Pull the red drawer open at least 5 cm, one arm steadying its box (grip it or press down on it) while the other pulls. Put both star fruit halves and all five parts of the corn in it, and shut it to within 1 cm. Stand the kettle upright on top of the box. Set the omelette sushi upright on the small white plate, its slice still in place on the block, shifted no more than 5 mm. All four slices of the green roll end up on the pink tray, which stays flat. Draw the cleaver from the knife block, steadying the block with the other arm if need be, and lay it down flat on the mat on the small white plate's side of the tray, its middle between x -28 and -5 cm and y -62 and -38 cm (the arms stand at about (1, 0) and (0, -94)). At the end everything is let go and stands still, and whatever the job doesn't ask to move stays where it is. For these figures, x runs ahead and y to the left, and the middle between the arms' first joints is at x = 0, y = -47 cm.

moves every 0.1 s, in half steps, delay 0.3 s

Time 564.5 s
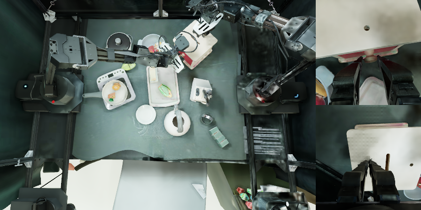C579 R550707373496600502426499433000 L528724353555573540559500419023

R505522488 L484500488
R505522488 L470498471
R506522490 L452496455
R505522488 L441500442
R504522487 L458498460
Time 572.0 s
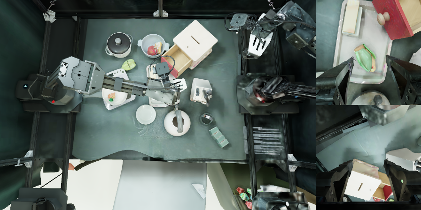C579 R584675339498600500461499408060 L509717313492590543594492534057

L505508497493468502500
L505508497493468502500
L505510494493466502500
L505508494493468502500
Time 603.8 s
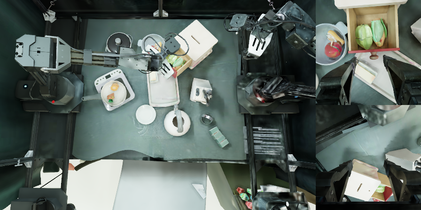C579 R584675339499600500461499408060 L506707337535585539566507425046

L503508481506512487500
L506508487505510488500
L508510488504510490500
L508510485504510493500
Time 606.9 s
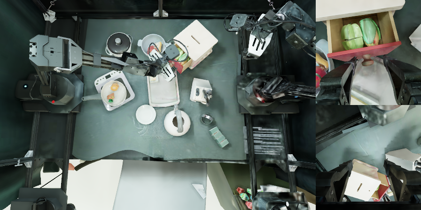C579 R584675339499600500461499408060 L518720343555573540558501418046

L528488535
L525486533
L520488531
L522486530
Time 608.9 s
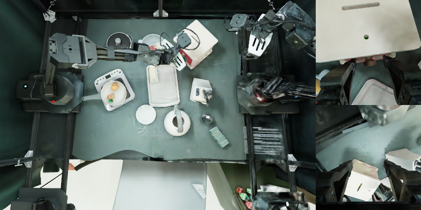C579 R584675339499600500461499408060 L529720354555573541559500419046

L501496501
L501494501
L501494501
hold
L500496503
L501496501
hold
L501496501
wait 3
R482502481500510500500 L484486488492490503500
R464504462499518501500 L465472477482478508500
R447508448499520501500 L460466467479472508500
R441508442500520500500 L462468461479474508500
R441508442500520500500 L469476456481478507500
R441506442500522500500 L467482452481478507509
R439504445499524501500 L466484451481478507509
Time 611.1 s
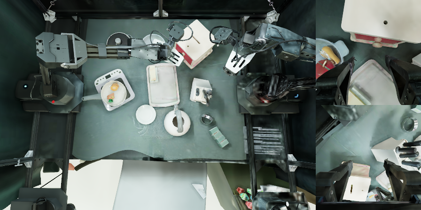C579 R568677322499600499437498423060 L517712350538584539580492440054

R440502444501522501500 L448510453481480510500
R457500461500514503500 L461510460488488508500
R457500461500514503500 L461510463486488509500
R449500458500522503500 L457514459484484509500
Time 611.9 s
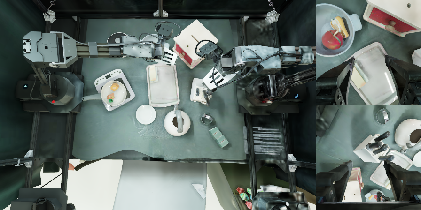C579 R552679306499600498419498441060 L506710344526591531591487461054

R442502445500520503500 L447514461482480511500
R458500460500512503500 L459514471486486509500
R457504461500516503500 L457516473486484509500
R448508456500522503500 L450516472484480512500
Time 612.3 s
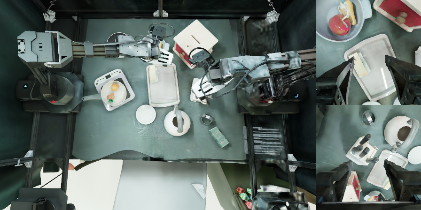C579 R544681298499600498413499451060 L500710341520594526595487471054

R442512445500524503500 L443516468481478512500
R460504461502516504500 L456516474485484511500
R461510463500518503500 L453516474485482511500
R457514464502522504500 L449516470482480511500
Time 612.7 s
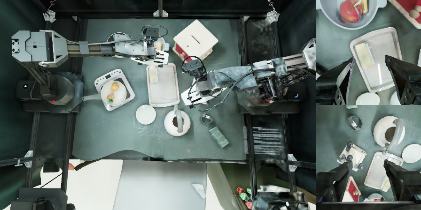C579 R536683290500600498407499462060 L494710338515597520598488483054

R457520461500522503500 L446518471484480512500
R466512469502516504500 L458516476488486511500
R472508475500512503500 L460516475488488511500
R475506480500510503500 L460518475488488511500
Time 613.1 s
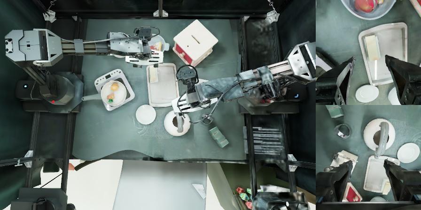C579 R529687283500600499403500475060 L488710335511599513599490495054

R478506483500510503500 L463518478488488511500
R482500484500508506500 L468516479489490509500
R484498485500506506500 L469518481491492510500
R487498488500504503500 L471518482492492509500
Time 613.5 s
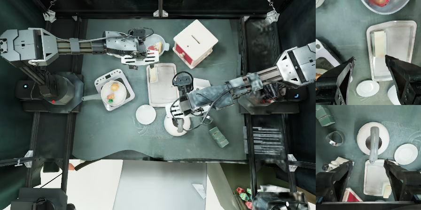C579 R525691278501600499401500483060 L483710333508599508600492503054

R485496490500504503500 L472516480492492509500
R487496491500506506500 L472516480492492509500
R488496489500506506500 L473516482492494509500
R493494493 L478516483493496507500
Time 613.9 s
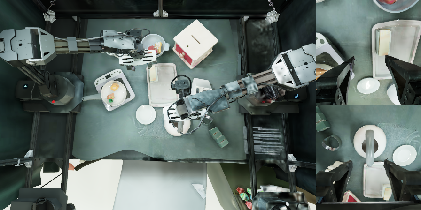C579 R522693276500600499401500487060 L481711332506600505599493508054

R494490498 L482516484496498507500
R494488500 L484518485496498507500
R496488502 L484518485496498507500
R496488502 L486518485496498507500
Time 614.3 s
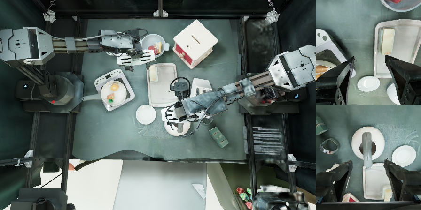C579 R521694274500600499401500490060 L479710331506600503599494511054

R496486502 L485516487496500507500
R499488501 L491514486498500506500
R500492500 L494510489
R500490500 L495508493
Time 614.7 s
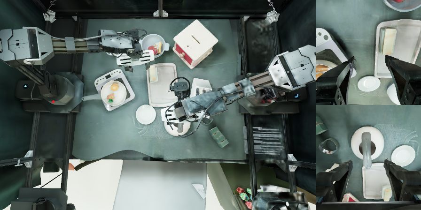C579 R521694275499600499401499490060 L478711331505600502599495512054

R500492500 L497506495
R500492500 L500506494
R500492500 L501506496
L500504497
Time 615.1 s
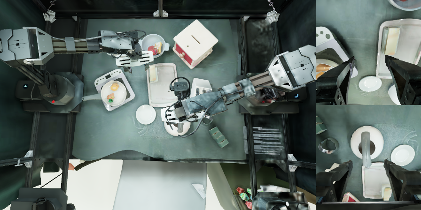C579 R521694275499600499400499490060 L477712330503600502599496512054

hold
hold
hold
hold
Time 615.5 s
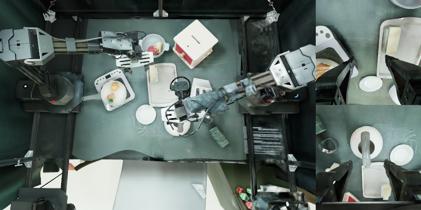C579 R521693275498600499401498490060 L477712330503600501599497512054

R500520500
R501540499
R501556501
R504560501
R507560501501498493500
R509550502501500493500
R507544504501500493500
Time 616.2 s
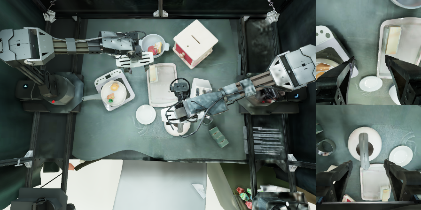C579 R520696274496600498401495490060 L477712330503600501599497512054

R507544504502500494500
R506542505502500494500
R509542505504498493500
R509540505504498493500
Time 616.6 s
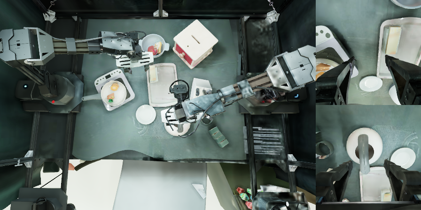C579 R520701274496600498401495490060 L477712330503600501599497512054

R507540504502500494500
R506540505502500494500
R507534504502500494500
R509526505501500493500
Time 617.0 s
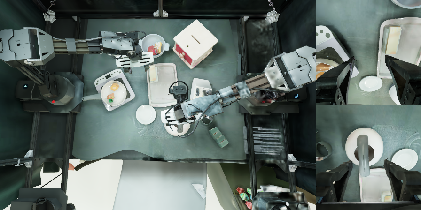C579 R520704274496600498401496490060 L477712330503600501599497512054

R510524504501500493500
R509522505502500494500
R510524506504500493500
R509522505502498494500
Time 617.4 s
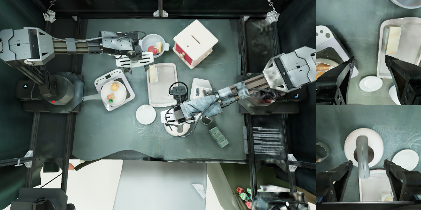C579 R520706274495600498401495490060 L477712330503600501599497512054

R507516504
R503510503
R501506501
hold
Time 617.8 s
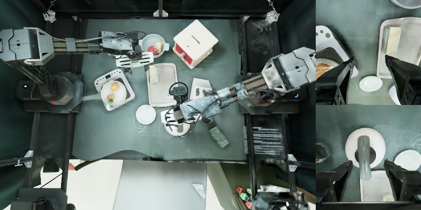C579 R520708274497600499401497490060 L477712330503600501599497512054

hold
hold
R500500503501500499460
R500500503501500499460
R497500500500502500460
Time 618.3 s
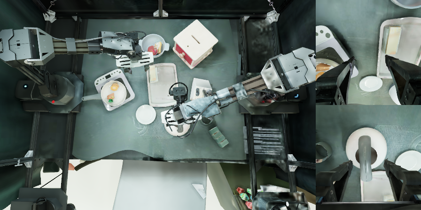C579 R521709274498600499401498490060 L477712330503600501599497512054

R499498499499500501473
R497498500499500501481
R500498500500500500481
R500498500500502500481
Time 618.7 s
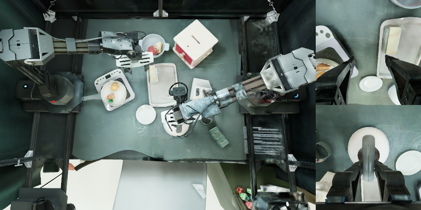C579 R521709274499600499401499489020 L477712330503600501599497512054

R500472500
R500448500
R495410503
R492382509
R485380541498500506490
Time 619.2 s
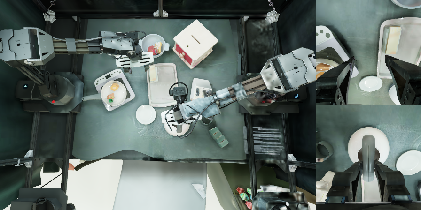C579 R521708274500600500401500489020 L477712330503600501599497512054

R480390571498500506490
R474418587498502506490
R475440588499504507490
R479452578
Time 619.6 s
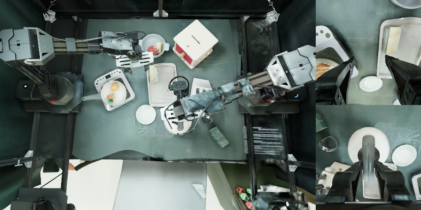C579 R520693278501600500401501488020 L477712330503600501599497512054

R480456576
R483458582
R485462580
R491464583
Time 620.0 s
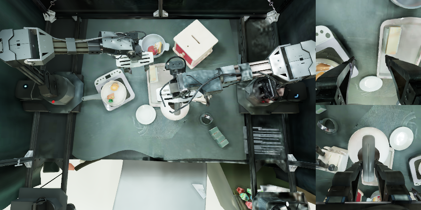C579 R517685292500600499401500489020 L477712330503600501599497512054

R496468582
R500468581
R508468582
R513470581
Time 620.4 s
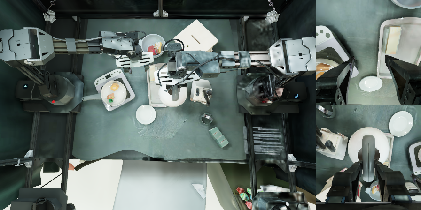C579 R515681306500600499401500489020 L477712330503600501599497512054

R517470580
R524470581
R529472579
R533476575
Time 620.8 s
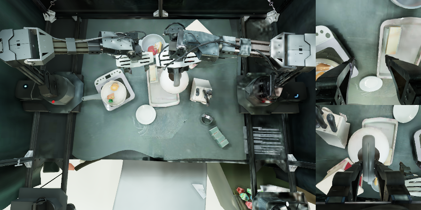C579 R517679321500600499401500489020 L477712330503600501599497512054

R540480573
R542484573501502501490
R545484572
R545484572
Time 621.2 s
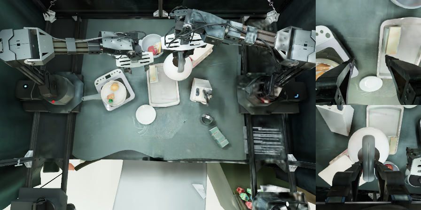C579 R521677334499600499401499489020 L477713330503600501599497512054

R545484572
R545484572
R547486571
R547484571
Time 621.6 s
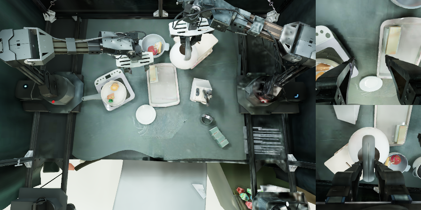C579 R528676347499600499401499489020 L477713330503600501599497512054

R544486568
R539488561
R532490555
R522492544
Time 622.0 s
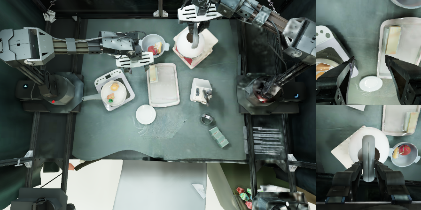C579 R536675360499600499401499489020 L477713330503600501599497512054

R513504530
R504516517
R502518507
R502520504
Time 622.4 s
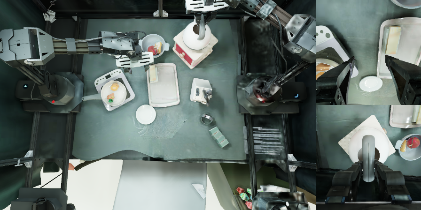C579 R541675368499600499401499489020 L477713330503600501599497512054

R502518504
R503516503
R503512503
R500514503
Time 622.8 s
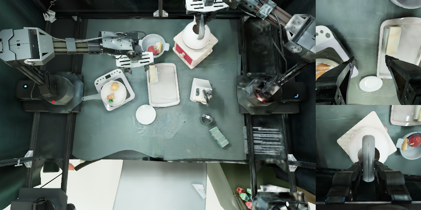C579 R541679370498600500401498489020 L477713330503600501599497512054

R500514503
R501510501
R503504503
hold
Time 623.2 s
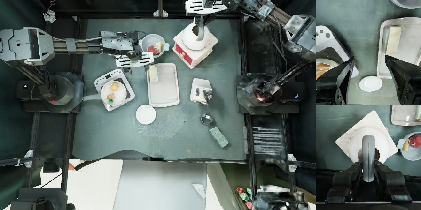C579 R541681370498600500401498489020 L477713330503600501599497512054

hold
R501504501 L526508504
R501506501 L550514507
R501508501500500500540 L573520509
R501506501500500500540 L580524507
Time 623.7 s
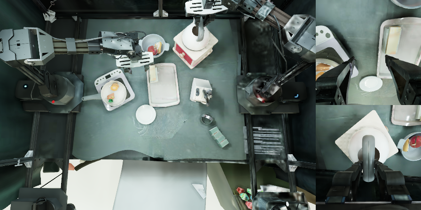C579 R541681370498600500401498489020 L477713330503600501599497512054

R501506501500500500537 L568520505500502500500
R501478501500500500517 L550538501
R501452501 L534558501
R505428494 L521562500
